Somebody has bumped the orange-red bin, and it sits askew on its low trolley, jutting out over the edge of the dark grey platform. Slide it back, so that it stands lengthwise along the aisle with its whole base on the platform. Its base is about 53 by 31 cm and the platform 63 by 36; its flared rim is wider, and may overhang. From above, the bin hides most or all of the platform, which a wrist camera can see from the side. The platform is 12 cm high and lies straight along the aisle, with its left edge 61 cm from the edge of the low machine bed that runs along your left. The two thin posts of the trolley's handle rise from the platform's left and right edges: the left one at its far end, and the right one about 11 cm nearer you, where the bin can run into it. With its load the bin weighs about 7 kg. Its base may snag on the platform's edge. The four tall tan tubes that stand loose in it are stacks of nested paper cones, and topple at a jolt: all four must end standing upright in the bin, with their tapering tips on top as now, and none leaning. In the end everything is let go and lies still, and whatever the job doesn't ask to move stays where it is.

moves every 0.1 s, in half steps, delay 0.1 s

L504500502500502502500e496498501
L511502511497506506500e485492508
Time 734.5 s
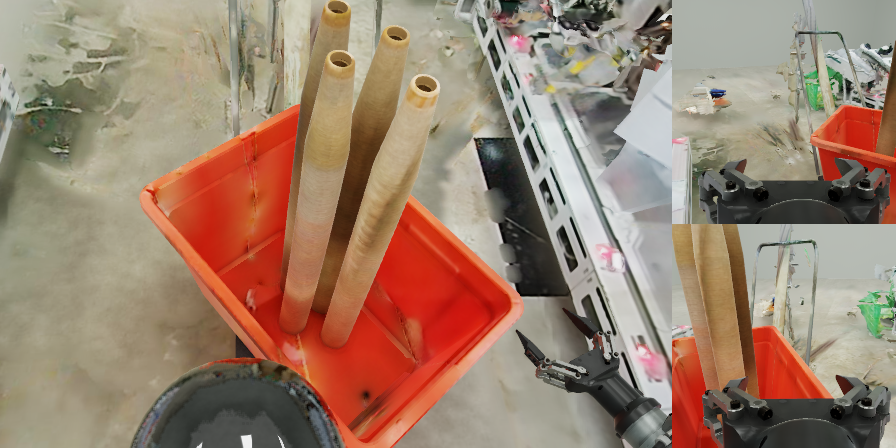C556 R605685333457528586590503544097e607699190 L378685316528526592596499471097e396699176

L526506521495512511500e468484516
L538510531492516517500e454476526
L552514539489522523500e441468537
L565518545487528527500e429460551
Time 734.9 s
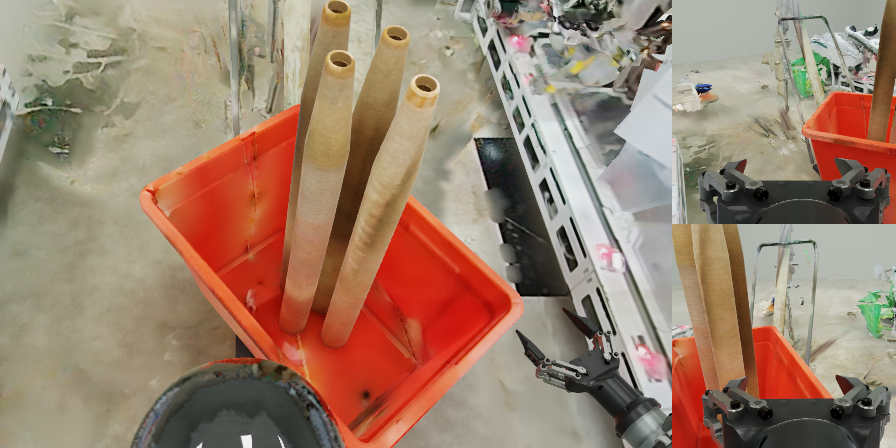C556 R605685333457528586590503544097e607699190 L386687323534535587591508460097e387695182

L575522548486532530500e423456565
L584528549486538534500e419452578
L595534548485542536500e420448593
L601540545487542539500e426446606
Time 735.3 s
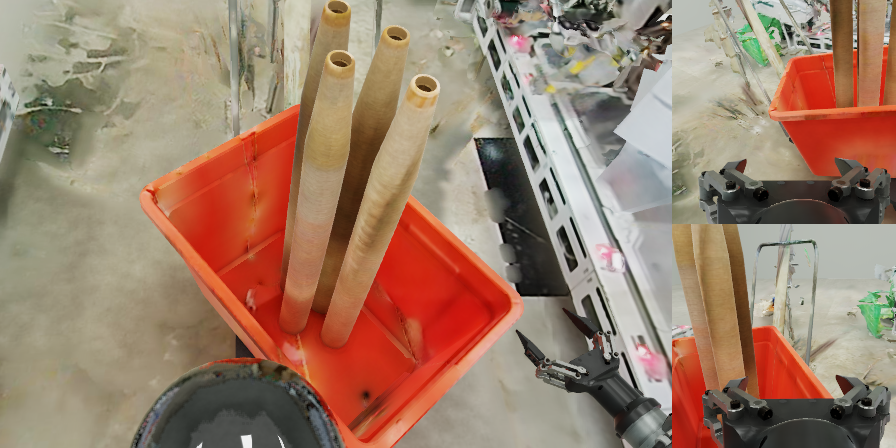C556 R605685333457528586590503544097e607699190 L402693333544554572574524436097e372686198

L608544540489546539500e433448618
L615546533489550539500e441450634
L617548529491550539500e453454645
L620550521493550539500e467460651
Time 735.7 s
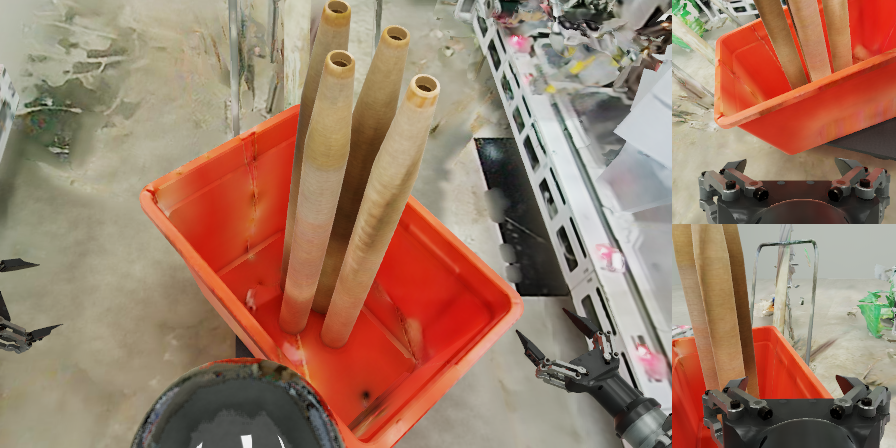C556 R605685333457528586590503544097e607699190 L425703341547573551538535414097e360676224

L623550514495552538500e482466655
L626550506500554534500e498472655
L625548498502552531500e513482653
L624544490503550527500e527490649
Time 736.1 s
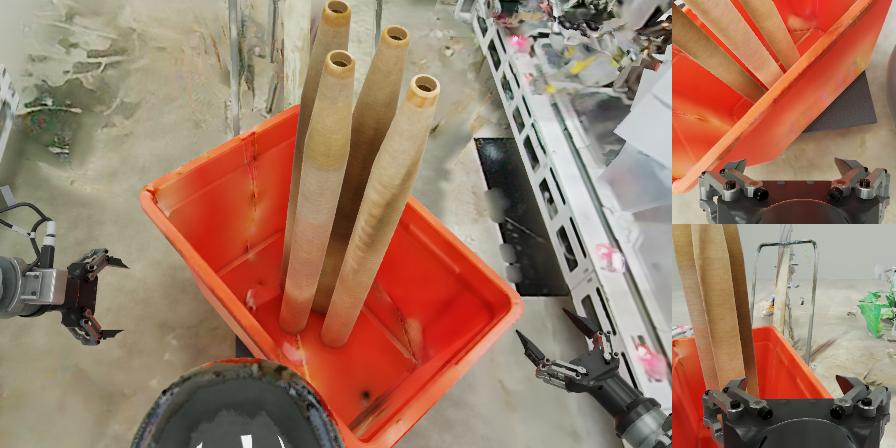C556 R605685333457528586590503544097e607699190 L450714343541585533494539408097e359670257

L623538483505550525500e540496644
L620534477507548521500e551502636
L614530472508544517500e557508620
L607526469506540513500e561510607
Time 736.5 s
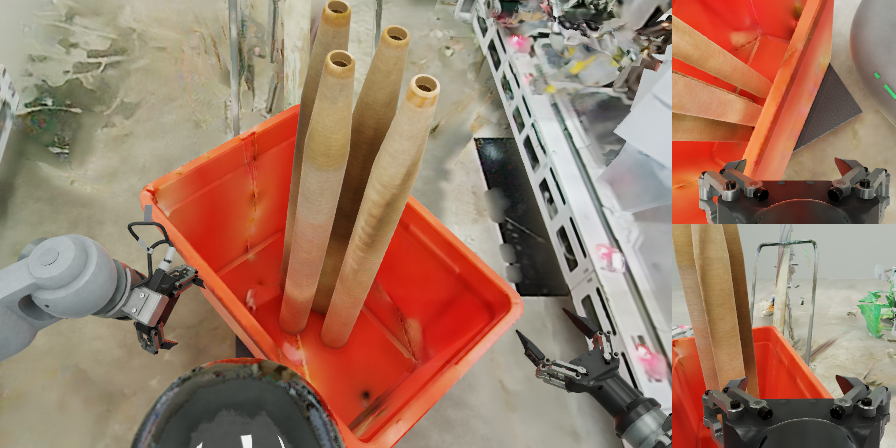C556 R605685333457528586590503544097e607699190 L475721339536590524457539419097e368669284

L599520468507536509500e563512593
L587514469507532507500e559514578
L574512469507528505500e554514563
L560508473505522505500e546512548
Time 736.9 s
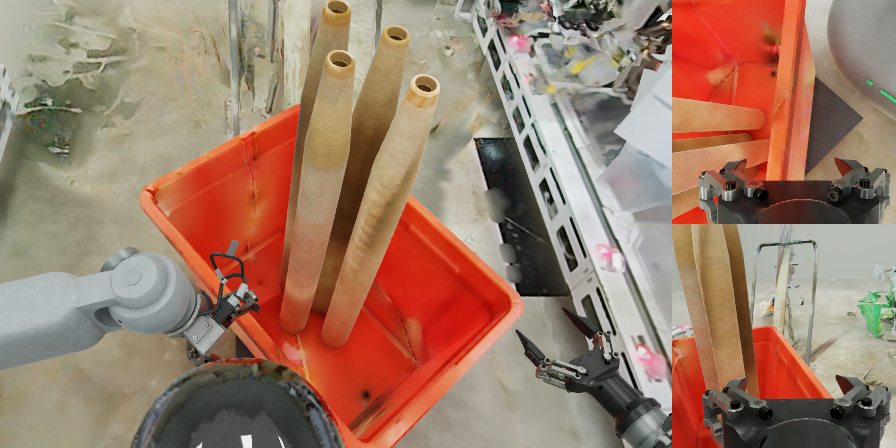C556 R605685333457528586590503544097e607699190 L493725333536591521437540433097e379671301

L543506477504514502500e536510535
L526502489502508500500e518506518
L509500495e507502507
hold
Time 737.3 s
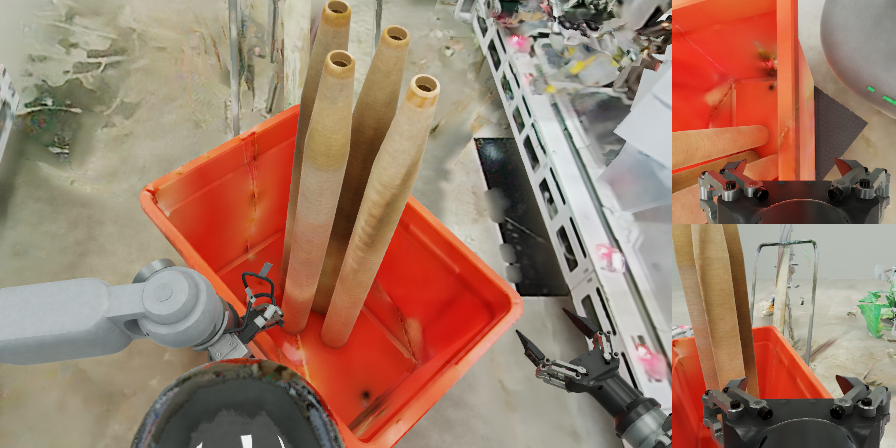C556 R605685333457528586590503544097e607699190 L499726330537591519432540439097e385673307

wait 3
R502500502e504498502
R509500511498498500500e517492512
R517500524496496501500e533482524
R521502539494494501500e550472539
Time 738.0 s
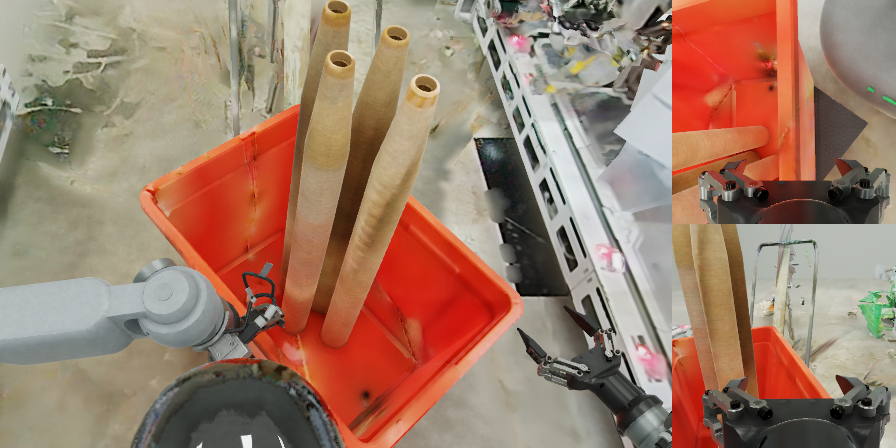C556 R607685335456528585589503544097e611697193 L499725330537591519432540439097e385673307

R523506553492492503500e560466554
R526508568490490503500e570458569
R526510582488490502500e574452586
R520512595486490502500e574450602
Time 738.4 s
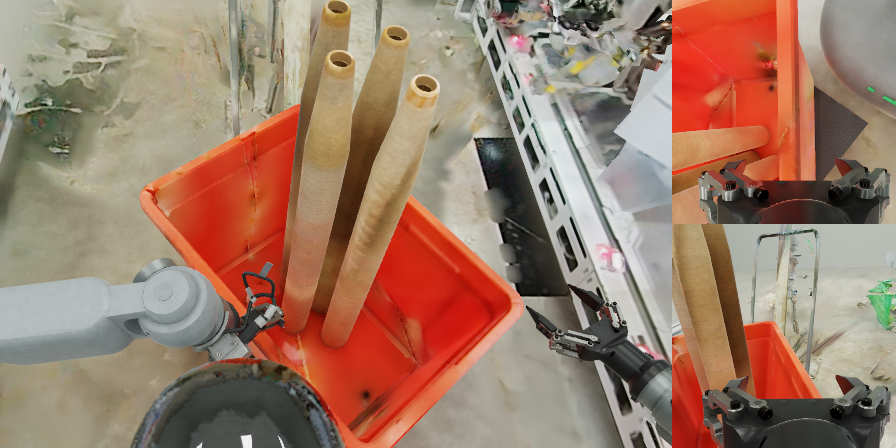C556 R612686348451533581587508549097e623690207 L499725330537591519432540439097e385673307

R512518608483488504500e569446620
R503522619481486504500e563446635
R492530630482486502500e552448650
R477536636482488500500e536452658
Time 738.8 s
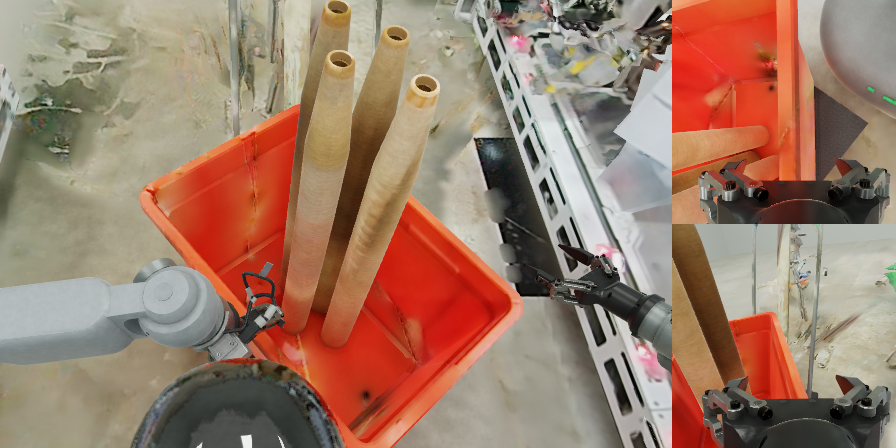C556 R614690371444541572582516555097e634679232 L499725330537591519432540439097e385673307

R462544638480488501500e520456664
R448550639480486501500e505462670
R432556637482486500500e487472670
R421560629482488498500e471480662
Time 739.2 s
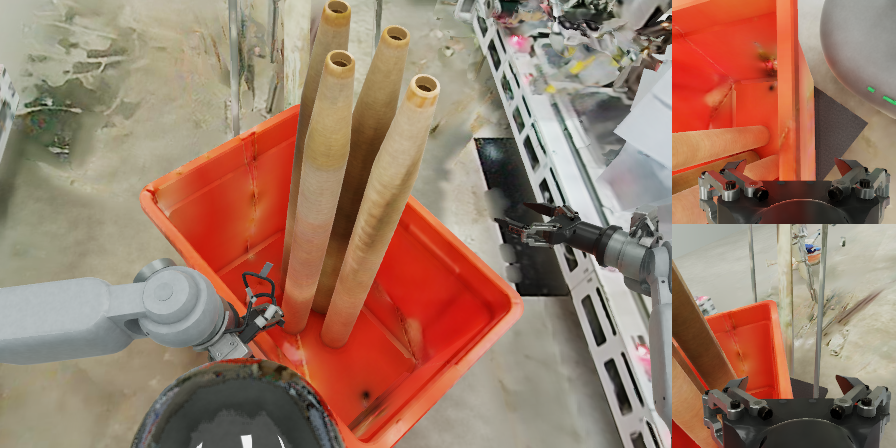C556 R605700399438550561577524559097e636672264 L499725330537591519432540439097e385673307

R410564618482490498500e458486654
R404566607484490498500e448494643
R401568594484490498500e439500631
R401562580486490498500e435504617
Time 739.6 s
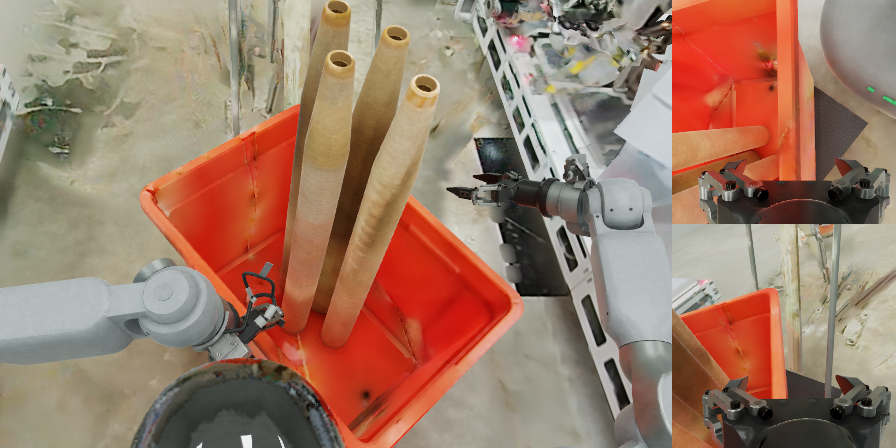C556 R587712421435557550573530561097e628670292 L499725330537591519432540439097e385673307

R407556565488492498500e435508597
R419550552490494499500e442508579
R432540540492494499500e450508562
R448530526494496497500e460508543
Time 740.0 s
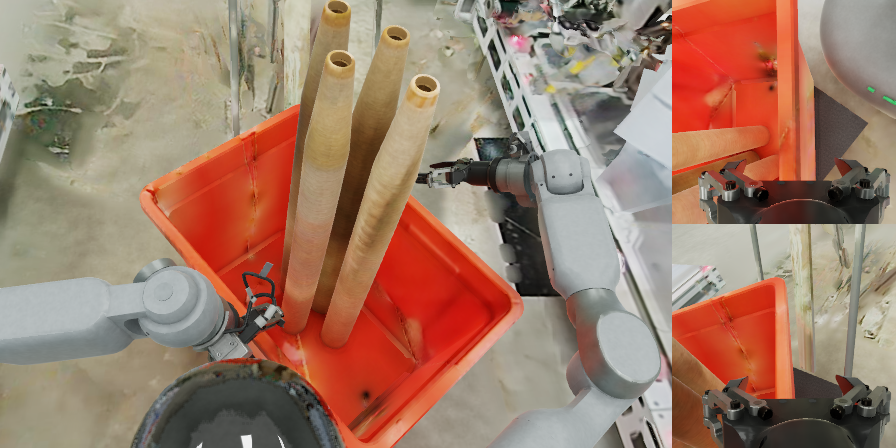C556 R570722432433561543570534563097e617671308 L499725330537591519432540439097e385673307

R470520514e477506523
R487508506e491502511
R499502504
hold
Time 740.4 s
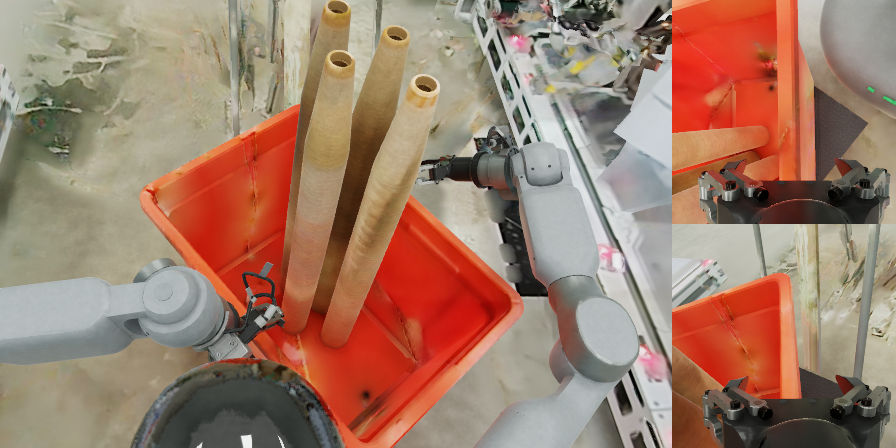C556 R566724434433562542570534563097e613672313 L499725330537591519432540439097e385673307

hold
hold
hold
R481524506500500500477 L512526502500500500477
R466544510500500500477 L522548503500500500477
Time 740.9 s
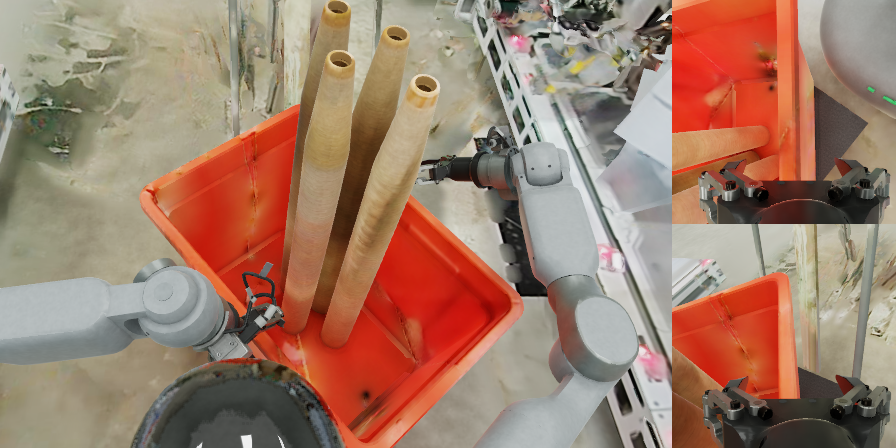C556 R566725435434562542571533562091e613673313 L500727331537591520432541439090e385673308

R459552507498498502483 L520554499498500502484e513490512
R471528504500498502495 L512532500e505470505
R481522508500500500482e489492511 L506524503502498502482
R481520508500500500483e489490511 L510528503502500500483
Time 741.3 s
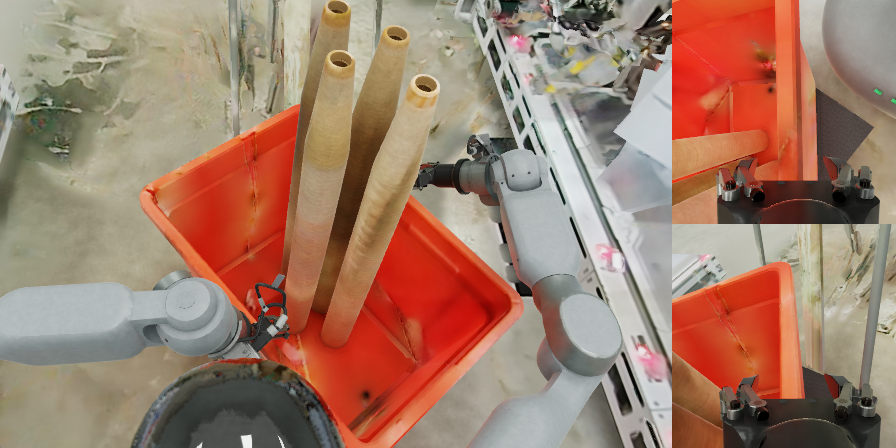C556 R559732436432561542570535563069e610675316 L503735331536591520432541439068e388672310

R485530504499500496488 L510528499500500500489
R487522504 L508524499e505488505
R488518502 L506518501e503482504
R488514502 L502512502
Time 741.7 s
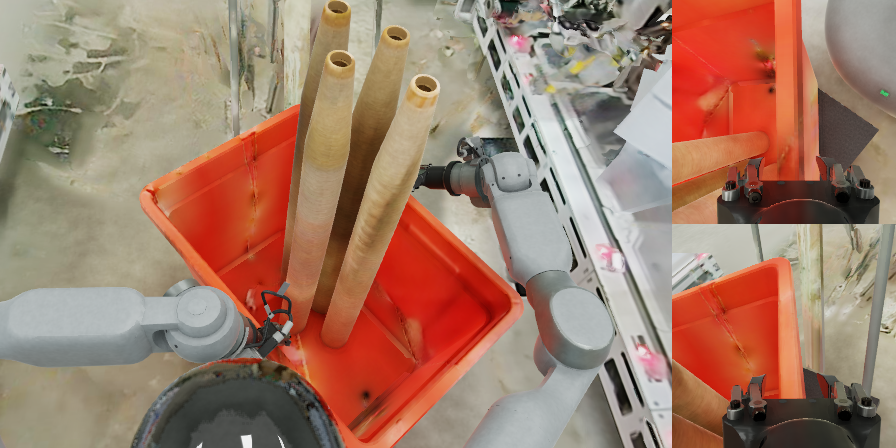C556 R557737437433562541570534562058e608675317 L505739331537591520432541439057e389672311

R490510503e491490507 L502512500
R494510503e493486507 L504510502
R498514502 L502512502
R496512501 L502510500
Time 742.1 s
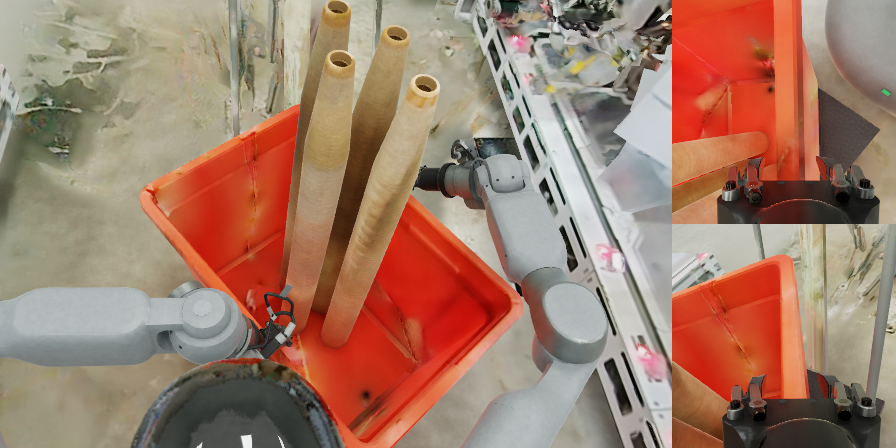C556 R555739438433562541570534563058e607674318 L506741331537591520432541439057e390672312

R494506501 L502510500
R498506500500500500460 L502506500500500500460
R498504500500500500460 L500504500498500500460
R498504500500500500460 L500502500500500500460
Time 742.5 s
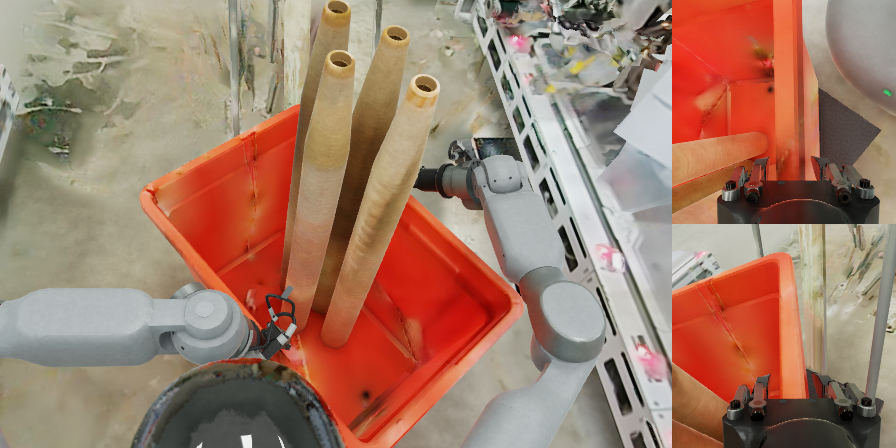C556 R554740438434562542570534563028e607674318 L507742331537591520432541439030e391672312

R498502500500500502472 L500502500500500500470e500490500
R498502498500500502472 L500502500500500500470
R498502498500500500472e498492504 L498504500500500500470
Re496492503
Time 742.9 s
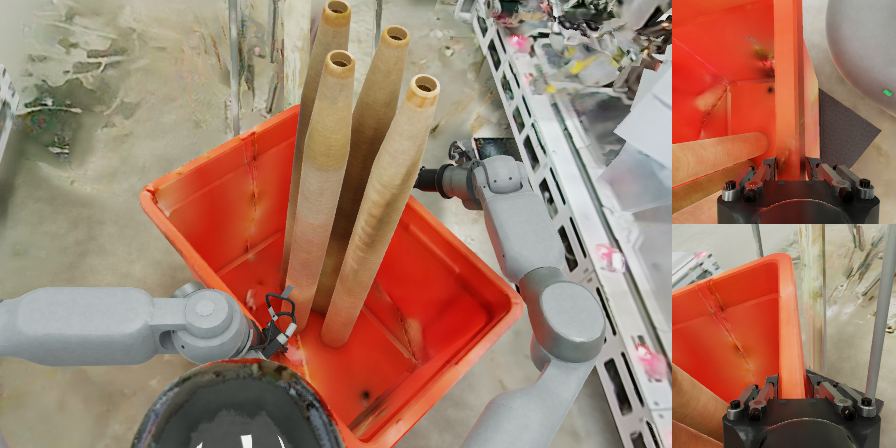C556 R554740438433561542570534562029e607674319 L507742331537591520432541439030e391671312

R498504498
hold
hold
R505492505 L500500502
R513484508502502500490 L499496506
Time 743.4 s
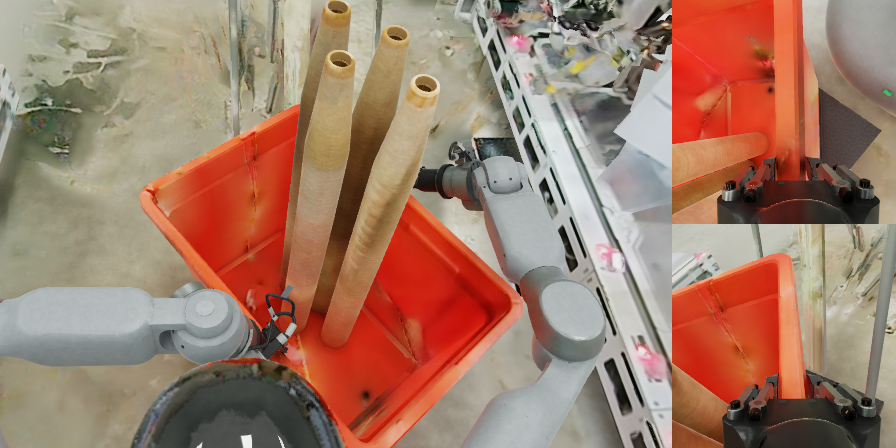C556 R554740438433562541570534563029e607673319 L507742331537591520432541439030e391671312

R519478512504504501490 L499494508502498500490
R524472517506506501490 L499490510
R526470517506506503490 L498490512504500499490
R526470515506506503490 L497490512
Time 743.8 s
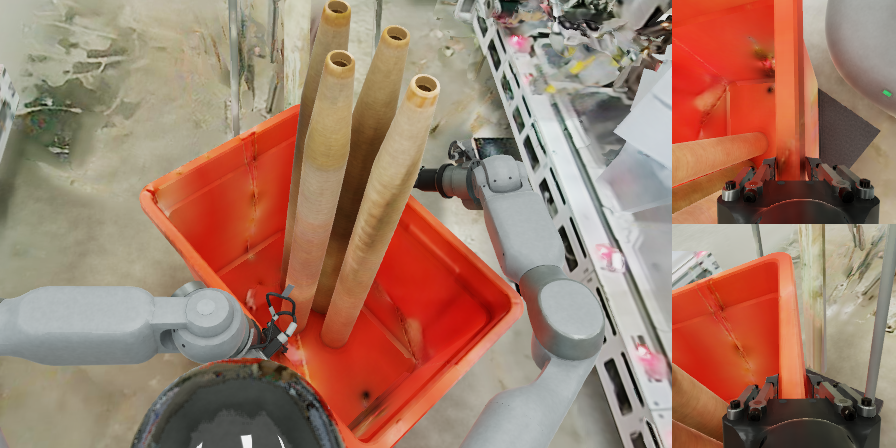C556 R554740438433562542570534563029e607673319 L507742331537591519432540439030e390671312

R530470514506508503490e509478491 L492490513
R533470512506510503490e513474490 L490490515504502499490
R537474511504510499490 L488490517504504499490
R539472509506512501490 L485490520504504501490e485482488
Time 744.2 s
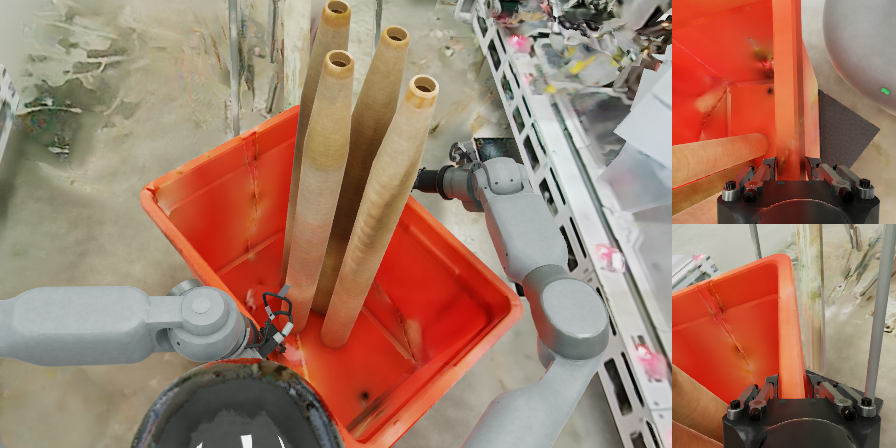C556 R555740437434562543572534561029e608671317 L505742332538591518430541441031e389671311

R541472507506514501490 L481490522504504501490e484482486
R544474506504514501490 L479490526504506501490
R544474506504514501490 L476490527504504501490
R546474506506514503490 L476492527504504501490
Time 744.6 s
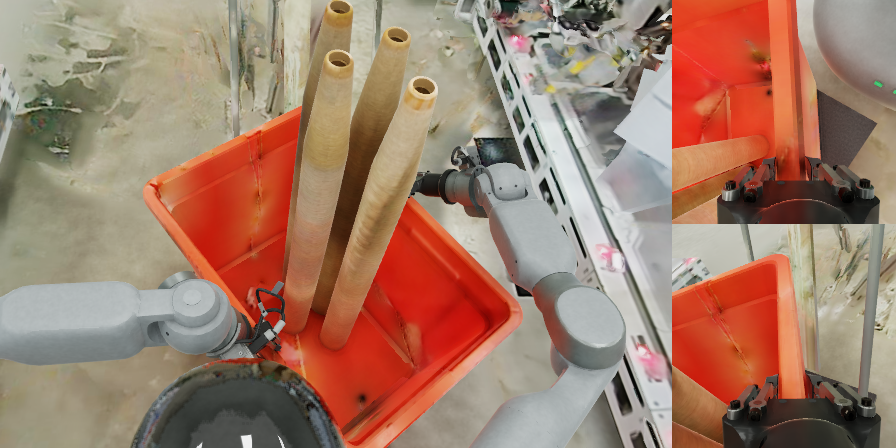C556 R558739436437562547575533557029e612669314 L503742333539591516426541446031e386669308

R546476506506514503490 L476492529504504501490
R546476506504516501490e521476474 L476492531504504501490
R546476504504516501490e521474474 L474492533504502501490
R546478504504514501490 L474492533504502501490
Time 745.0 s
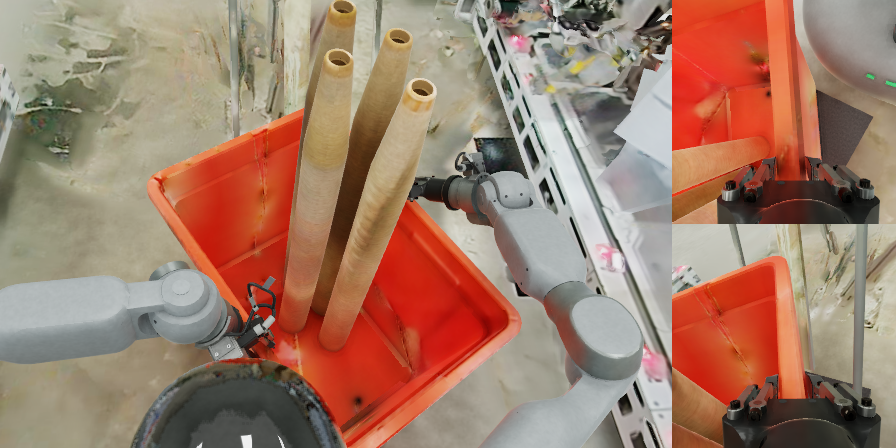C556 R560739434440561551578534552030e616668310 L500742334540591513423541451031e383669306

R546480504504514501490 L473492535504502501490
R546480504504514501490 L473492535506502501490
R546480502504516501490 L471492535506502501490
R546480502504516501490 L471492537504502501490
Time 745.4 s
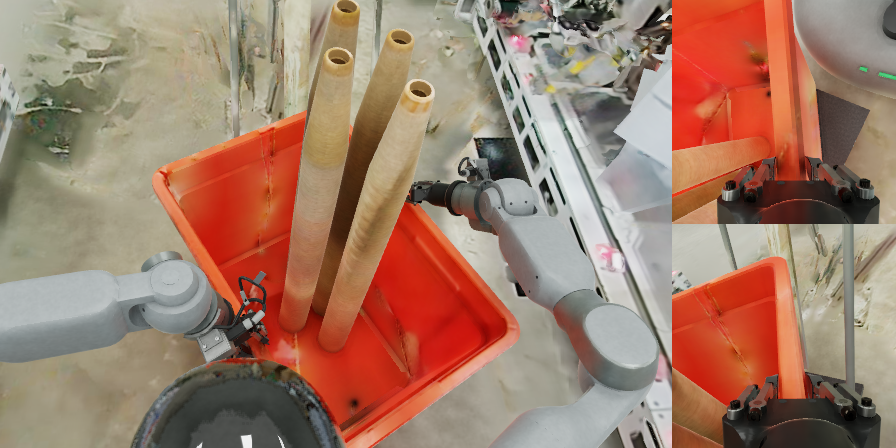C556 R563739432443561554581534547030e619666306 L497741336542590511421542456031e381669303

R544482500504514501490e520482472 L471494537504502502490
R544480502504514501490e517480474 L473492537504502502490
R544484500504514501490 L471492539506502503490
R542484499504516501490 L471494539506502501490
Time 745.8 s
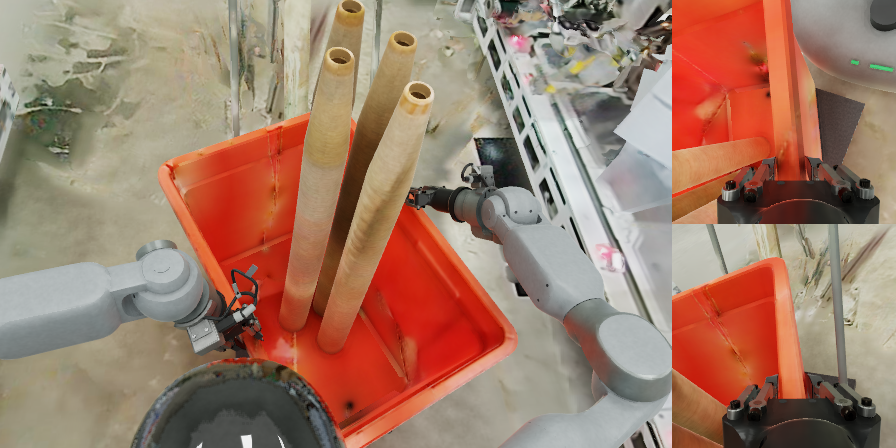C556 R566738430446561558584534543030e622665302 L494741338542590508418541461031e380669302

R542484499504516501490 L469494540506502501490
R542484499504514501490 L471494541504502502490
R542484499504514501490 L471494541504502502490
R543486497504514501490e513488473 L471492541506502503490
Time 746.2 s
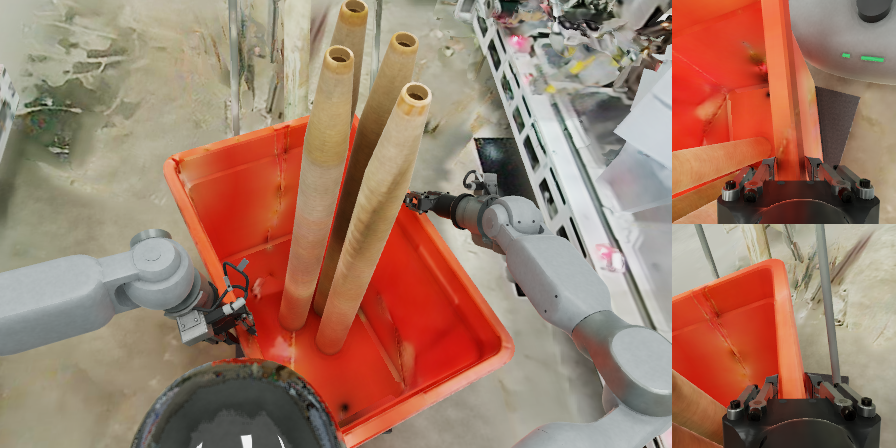C556 R569738428450561562586533537030e625664297 L491741340543590505416542466032e378669300

R541486495502514500490e513486473 L469494540506500503490
R539488495502514500490 L469494540506500501490
R500500500500500500490 L500500500500500500490
R500500500500500500490 L500500500500500500490
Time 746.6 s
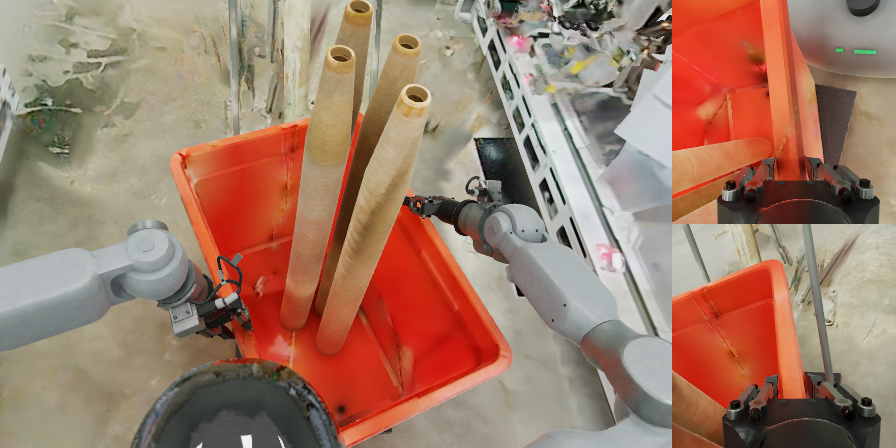C556 R571738426452561563588533534030e626663294 L489741342543590505415542468031e378669300

R506496501 L498498500
R506496499
R504496501
R504496501
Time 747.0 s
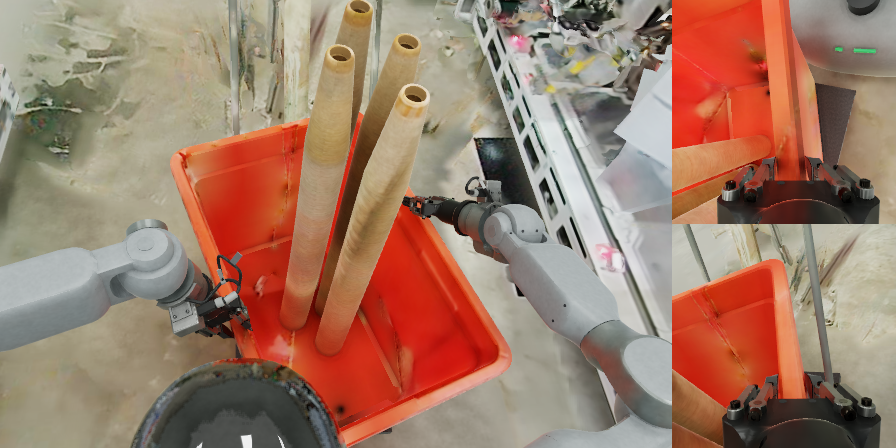C556 R571738426453561564588533534030e626663294 L490741342543590504414542470032e378669300

R504496501
R509488505 L499494508
R515480508504504502490 L496488514504498499490
R521474511506506503490 L494484519
R525468511506508503490 L493480525
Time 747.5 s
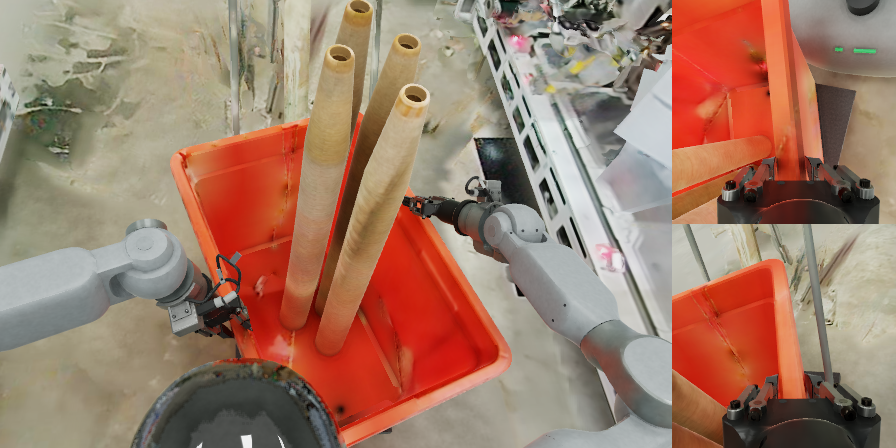C556 R571738425453561564588533534030e627663294 L489741342543590504415542470032e378669300

R527468507506508503490 L488480531504500499490
R530470506506510503490 L486480532506500499490
R532470504506512503490 L483480536506502499490
R532470502506514501490e511490475 L481480540506504499490
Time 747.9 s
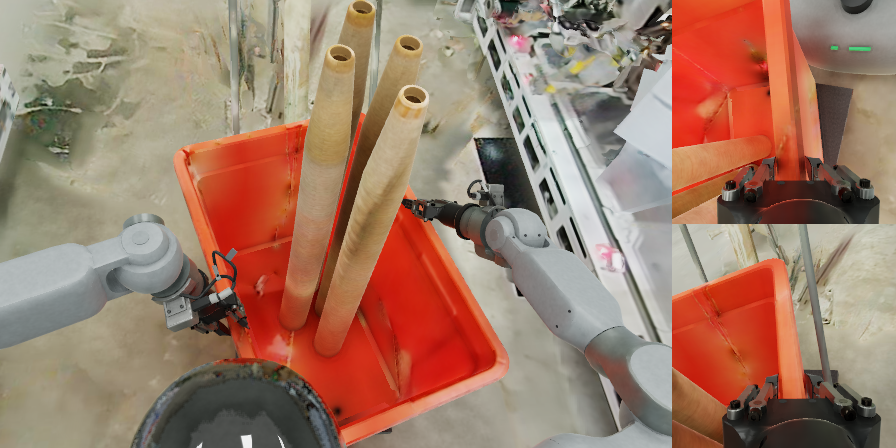C556 R572738423455561565589533531029e628663291 L487741343543590502413542473031e377669299

R534470500506514501490e511490473 L480478544506502499490
R532472500506512503490 L481478542506502499490
R530472500506512503490 L480478544506502499490e500482498
R530472500506514503490 L480478544506502499490e500480500
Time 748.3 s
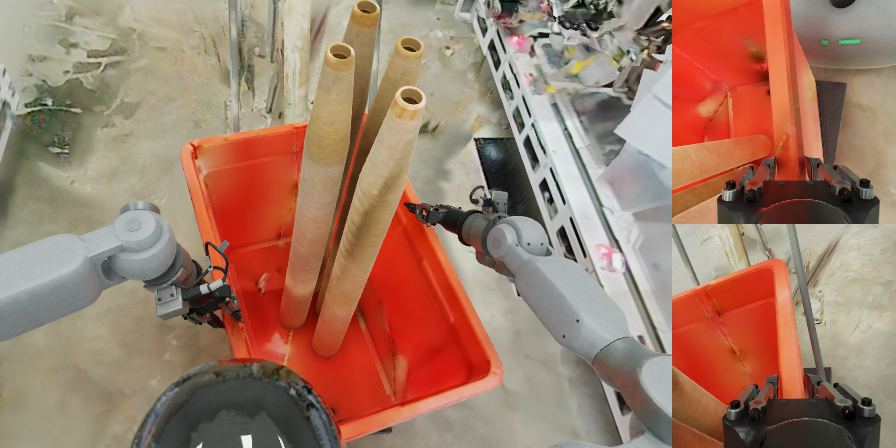C556 R575737420459561567591533526029e630662288 L484740347543590500412542478031e377669299

R530472500506514503490 L482478544506502499490
R500500500500500500490 L500500500500500500490
R500500500500500500490 L500500500500500500490
R497500512 L509498493
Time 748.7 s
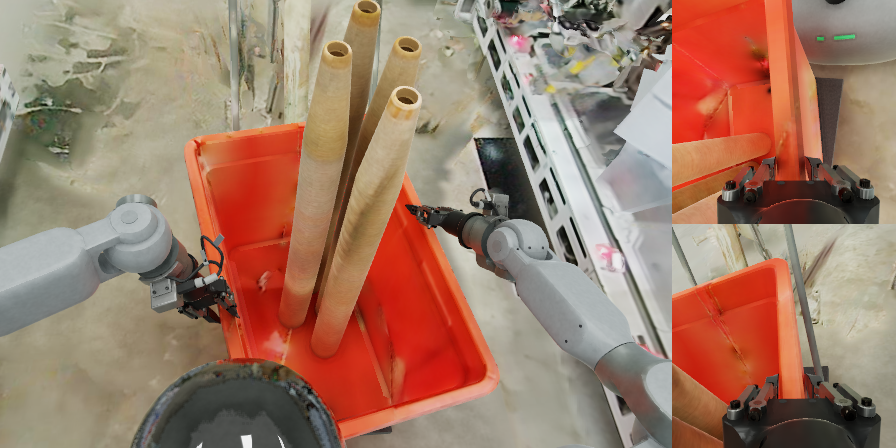C556 R575737420460562568591532525029e630663286 L483740348543590499412542480031e377668299

R497500510 L509498493
R499496504 L507498495
R502494500 L507498495
R499494504 L507498495
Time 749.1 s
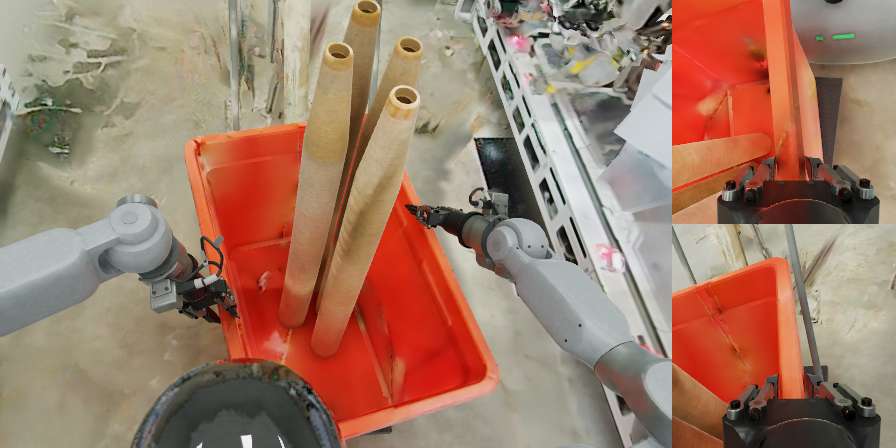C556 R575737420460562567591531525029e630663286 L483740348543590499412542480031e377668299

R502494502 L507498495
R502494502 L507498495
R502494502 L507498495
R502494502 L507498495
R502494502 L507498495
R502496502 L507498495
R500496502 L507498495
R502496502 L507498495
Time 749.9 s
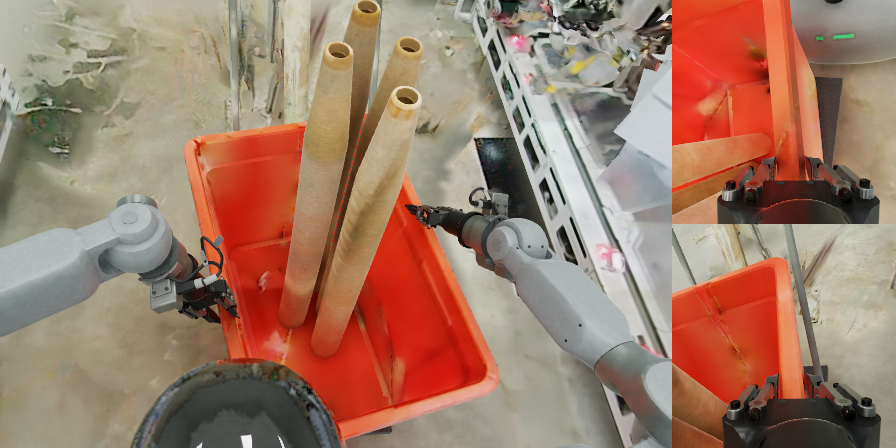C556 R575737420460562567591532525029e630663286 L483740348543590499412542480031e377668299

R502496502 L507498495
R500496502 L507498495
L507498495
R505490505 L504494502502500498490
R509484507504502501490 L500488512
R513480510 L498484518504498499490
R517476510504504501490 L493480525504496499490
R517476508504506501490 L493480527
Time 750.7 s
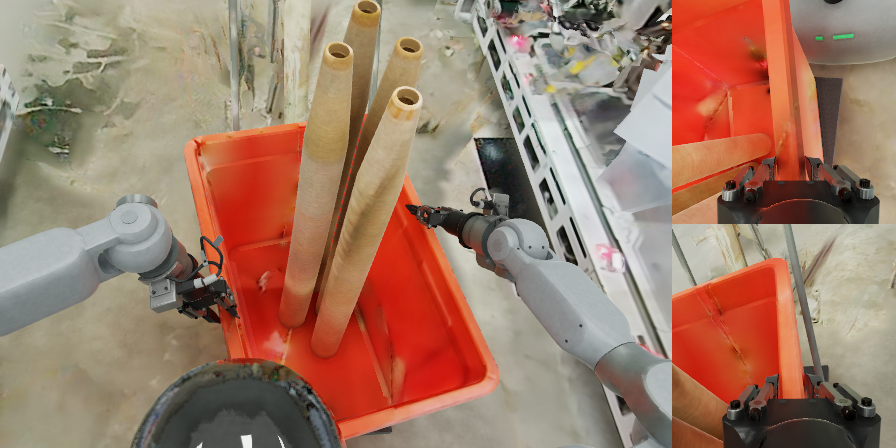C556 R575737419459562567591533525029e631663286 L483740348543590499412542480031e377668299

R517476506506506501490 L490480529504498499490
R518476504506506499490 L490480531
R520476505504508499490 L488480533506500499490
R520476503504508499490 L488480535
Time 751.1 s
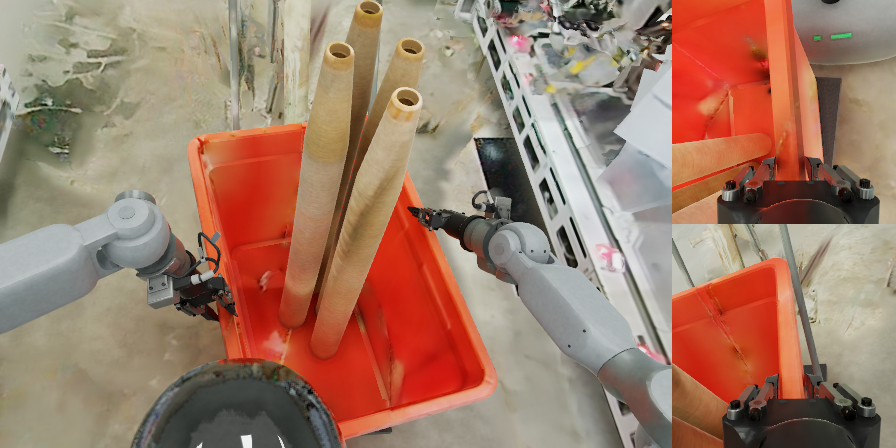C556 R576737418461562568592533522029e632663284 L482740349544590498411542482031e377667299

R520476503506508499490 L488478535506500499490e502482500
R520478503506508501490 L487478537e502480502
R518478504504508501490e504492486 L487478537506498501490
R518478502504508499490e504492486 L489478537506498499490
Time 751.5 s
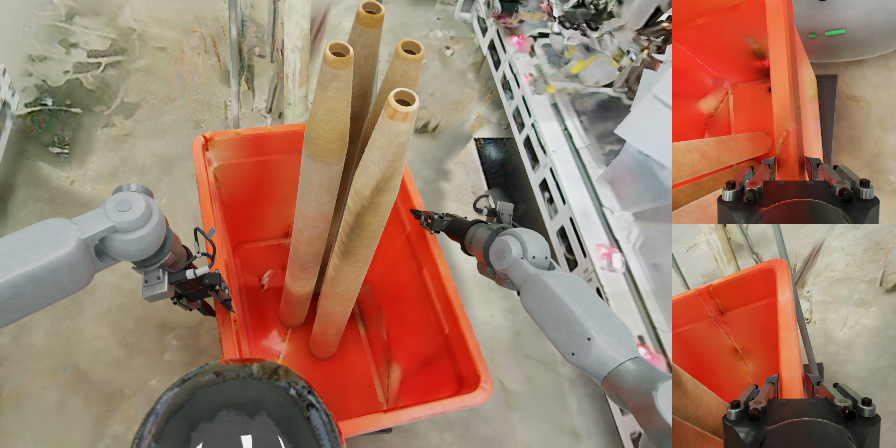C556 R578736416463562569592534518029e633664281 L480740351543590497411542484031e377666299

R500500500500500500490 L500500500500500500490
R500500500500500500490 L500500500
R498498512
R499498510
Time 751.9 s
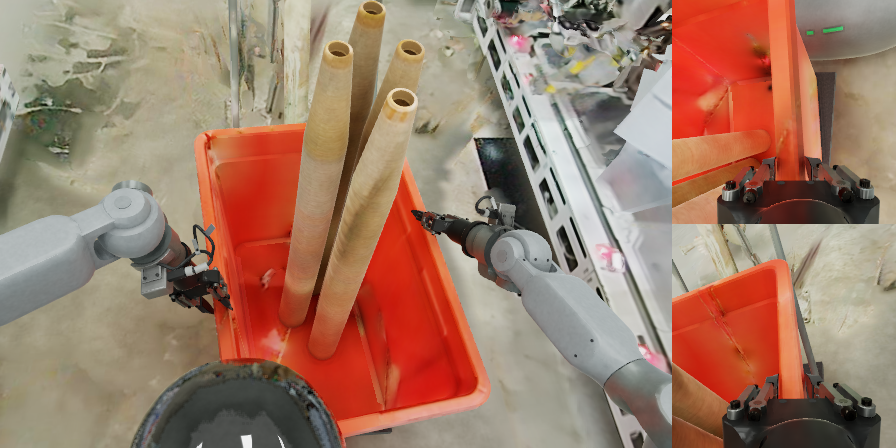C556 R578736415463562570592535517029e633663280 L480740352543590497411542484031e377666299

R500494502
R502494498
R499494506
R497494508
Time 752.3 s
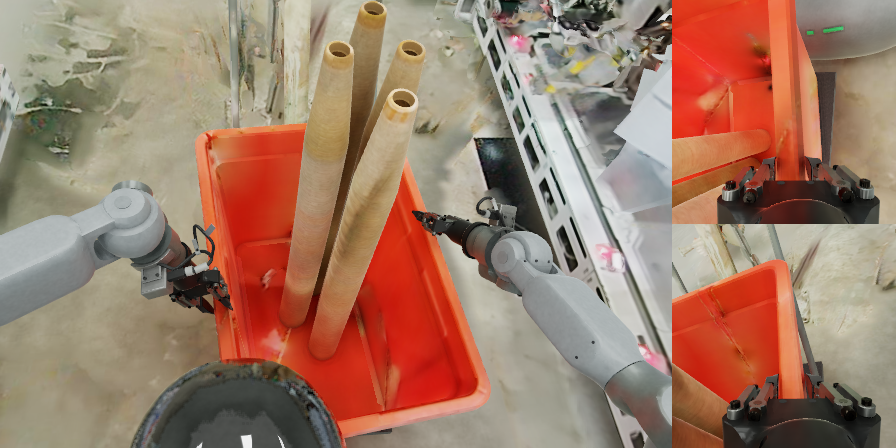C556 R578736415464562570592535517029e633663280 L480740352543590497411542484031e377666299

R497494506
R499494506
R497494506
R503492508 L497494510
R507488509502502498490 L494490515502498500490
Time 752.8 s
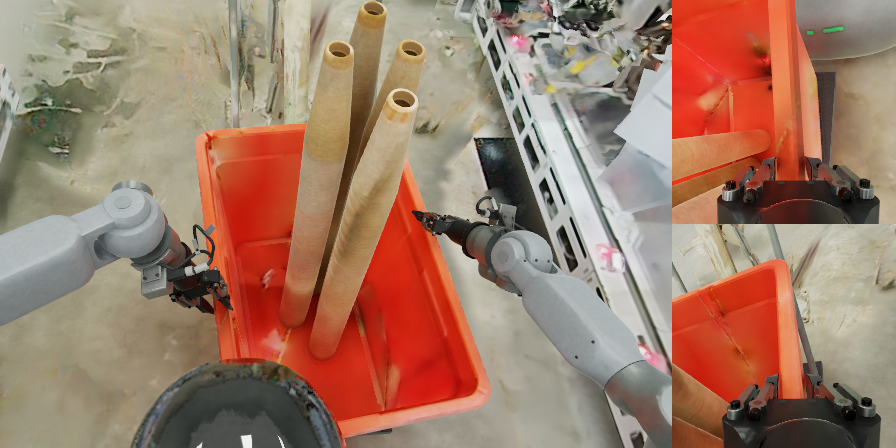C556 R578736415464562570592535517029e633663280 L480740352543590497411542484031e378666299

R511486509 L493486523
R513484510504504499490 L490484529506496499490
R515484508504504499490 L488484531506496499490
R515484506504504499490 L488484531506498499490
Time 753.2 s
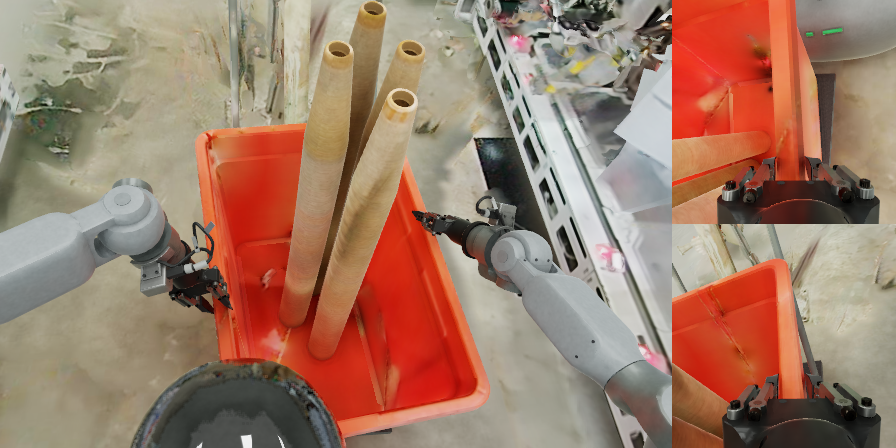C556 R578736414464562570592535517029e633663280 L479740353543590496411542484031e378666300

R518484504504506499490 L490484533506500501490
R518484504504506499490 L490484535
R518484504504506499490 L490482535506500499490
R518484504504506499490 L490482535
